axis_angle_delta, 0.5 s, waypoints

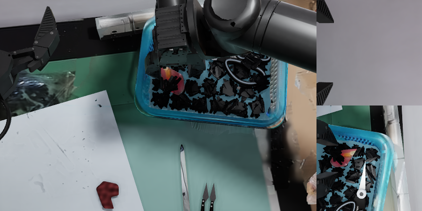R 427 -28 92, 0 0 -100, 11 -99 0, 55. L 481 233 277, 96 -14 -25, -15 -99 -2, 108. Camera 149 -10 974, 23 1 -97, 5 -100 0

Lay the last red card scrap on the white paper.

right position: 0.1 0.1 -6.5; rotation: 0.03 -0.03 -1.00 1.5; gripper: 5.6
